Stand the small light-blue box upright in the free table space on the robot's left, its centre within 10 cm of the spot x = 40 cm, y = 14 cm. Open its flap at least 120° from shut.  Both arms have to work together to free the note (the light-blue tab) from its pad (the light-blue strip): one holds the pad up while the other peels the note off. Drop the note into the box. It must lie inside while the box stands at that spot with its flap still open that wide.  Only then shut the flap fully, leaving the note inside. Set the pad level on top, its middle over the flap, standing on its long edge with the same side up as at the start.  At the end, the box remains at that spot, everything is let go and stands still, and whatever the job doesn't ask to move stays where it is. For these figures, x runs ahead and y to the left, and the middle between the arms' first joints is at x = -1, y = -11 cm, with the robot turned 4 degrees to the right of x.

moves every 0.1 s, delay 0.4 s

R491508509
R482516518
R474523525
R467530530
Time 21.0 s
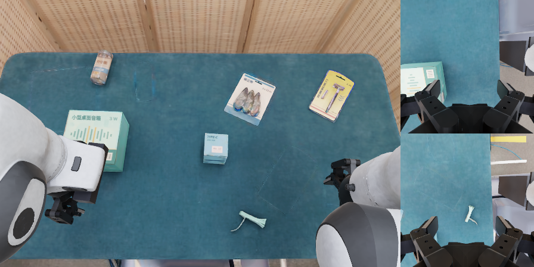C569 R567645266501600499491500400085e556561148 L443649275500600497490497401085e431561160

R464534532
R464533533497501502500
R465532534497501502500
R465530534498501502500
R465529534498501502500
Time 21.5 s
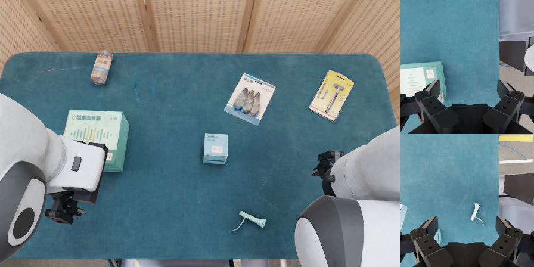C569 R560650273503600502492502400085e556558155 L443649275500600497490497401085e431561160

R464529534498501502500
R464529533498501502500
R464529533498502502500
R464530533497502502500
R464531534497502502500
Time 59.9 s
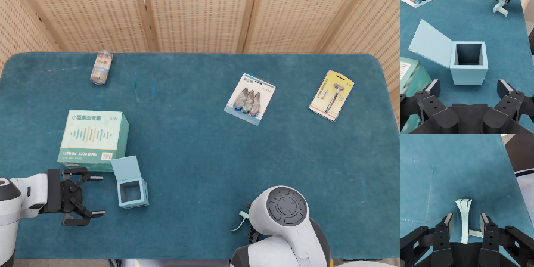C569 R544712264505600500459502409040e555556202 L437697280572568514519499402085e426556212

R485508508500502505500
R485507508500502505500
R486506508500502505500
R487506508500502505500
R488507507499502504500
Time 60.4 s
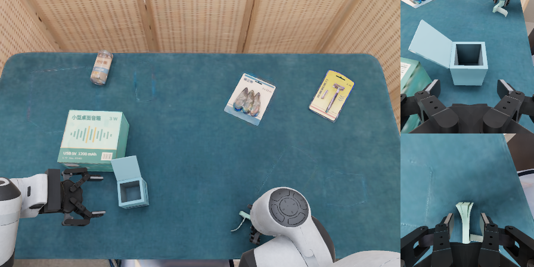C569 R544714264504600500458502409040e558557206 L437697279572568514519499402085e426556212

R491506504499502503500
R494505501
R498502500
hold
R503498500
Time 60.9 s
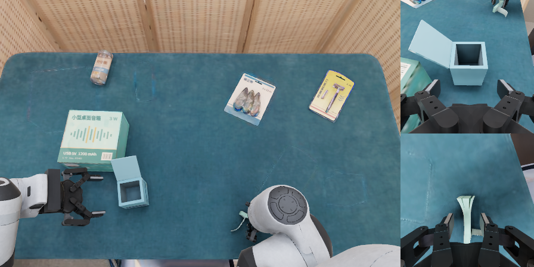C569 R542714266501600501457501410040e559557208 L437697279572568514519500402085e426556212

R503497500
R503497500
R503497500
R503497500
R503497500
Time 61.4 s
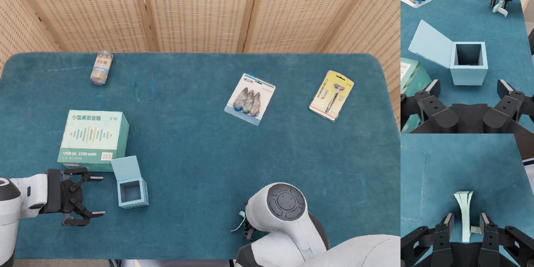C569 R540716266499600499456499410040e560558211 L437697279572568514519500402085e426556212

R503497500
R503497500
R502498499
R502499498
R501500497
R501500497
R501501496499500500460
R501500497499500500460
R501500497499500500462
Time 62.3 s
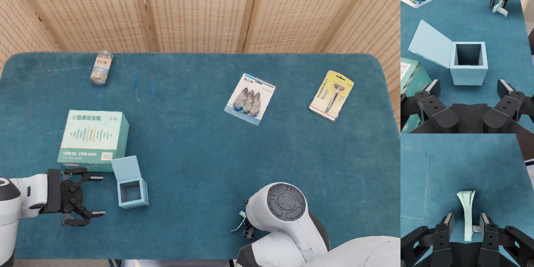C569 R541715267500600501457500410040e560558211 L437697279572568514519500402085e426556212

R501500499500500500477
R500500499500500500489
R500500500500500500489
R500500500500500500489
hold
